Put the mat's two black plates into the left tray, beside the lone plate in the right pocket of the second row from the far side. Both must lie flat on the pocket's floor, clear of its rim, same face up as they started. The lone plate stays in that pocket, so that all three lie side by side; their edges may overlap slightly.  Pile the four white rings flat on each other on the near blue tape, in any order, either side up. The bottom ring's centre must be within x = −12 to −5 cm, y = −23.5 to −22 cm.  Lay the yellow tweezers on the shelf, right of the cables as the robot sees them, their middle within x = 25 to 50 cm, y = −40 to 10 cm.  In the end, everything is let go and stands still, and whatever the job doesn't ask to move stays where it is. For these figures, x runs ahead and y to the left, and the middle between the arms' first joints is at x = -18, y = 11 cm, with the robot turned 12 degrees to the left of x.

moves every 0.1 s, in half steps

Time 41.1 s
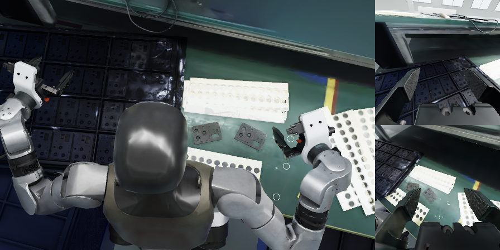C573 R557745326470558576594504534083e555737259 L422746363541530586591495459082e418747284

L517506495498506502474
L535512488495510507474
L577524475490522514487
L608536464487532520500
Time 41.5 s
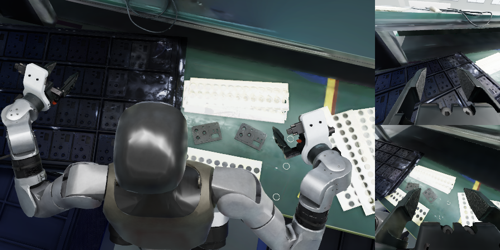C573 R557745326470558576594504534083e555737259 L431749361546535581587498451057e418747283

L629542457483540523500
L635544456484540525500
L638548453482542525500
L638548451482542527500
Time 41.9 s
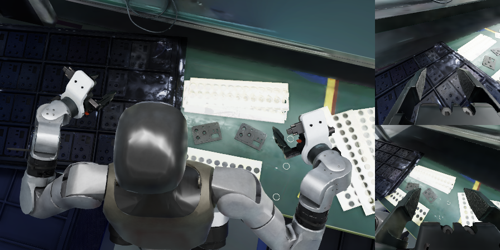C573 R557745326470558576594504534083e555737259 L455756353559550564572504431057e419748285

L636550450480542528500
L635554446478540528500
L631558444476540528500
L628562441476540528500
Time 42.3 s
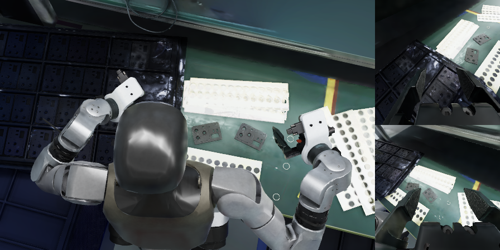C573 R557745326470558576594504534083e555737259 L479762346564564544552507415057e424749300

L612560441478536528500
L599558448478532528500
L603556447478536528500
L616556441476540528500
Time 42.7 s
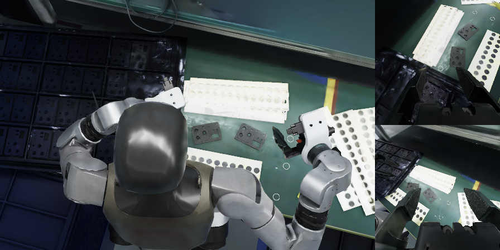C573 R557745326470558576594504534083e555737259 L499770339560576524532505405057e437748315

L601560445479532524500
L572562458485522519500
L541552477493510509500
L529536491501504504500
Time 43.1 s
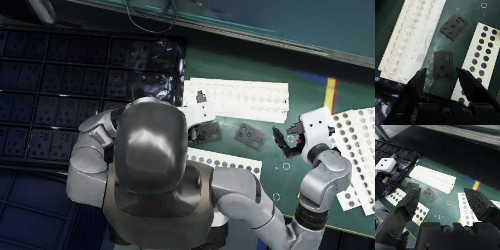C573 R557745326470558576594504534083e555737259 L511780333555583510520499402057e448747320

L518518497e503492508
L512506498e502490510
L509496494
L508496497
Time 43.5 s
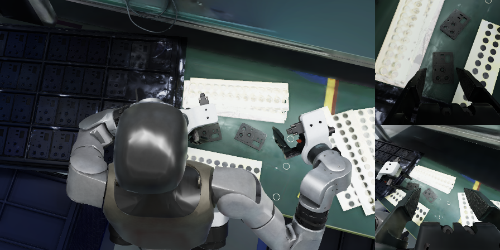C573 R557745326470558576594504534083e555737259 L512782332554584511520500402057e448746321

L506494499
L506494501
L506494499
L504496499
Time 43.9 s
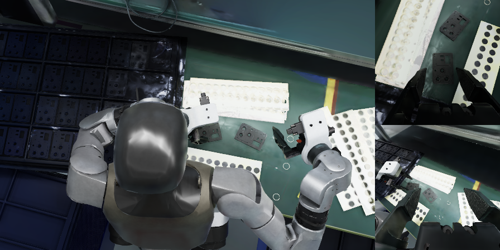C573 R557745326470558576594504534083e555737259 L513782332554583511519500402057e448746321

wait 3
L502508498
L504518497
L504526497
L502528500
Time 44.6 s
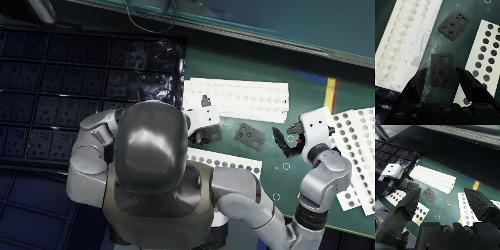C573 R557745326470558576594504534083e555737259 L514784332555583510519500402057e448746321

L500524500
L498522502
L496514503
L496508503
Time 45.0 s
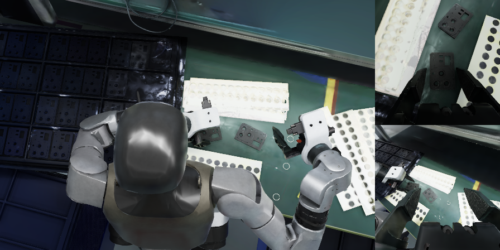C573 R557745326470558576594504534083e555737259 L514787332555583510519500402057e448746320

L496506501
L496506501
L496504501
hold
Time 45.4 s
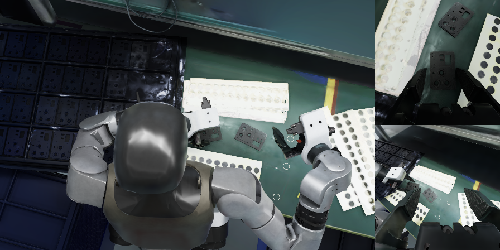C573 R557745326470558576594504534083e555737259 L514787332555583511519500402057e448747320

hold
hold
L500500500500500500482
L500500500500500500482
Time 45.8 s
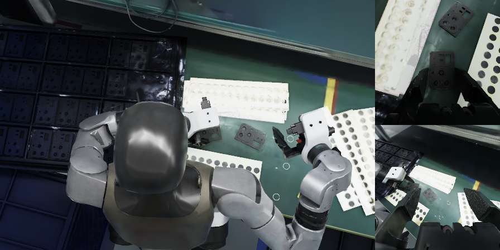C573 R557745326470558576594504534083e555737259 L514787332554583511519500402049e448747320

L500500500500500500490
L500500500500500500490
L500500500500500500490
L500482500
L500464500
L496428501
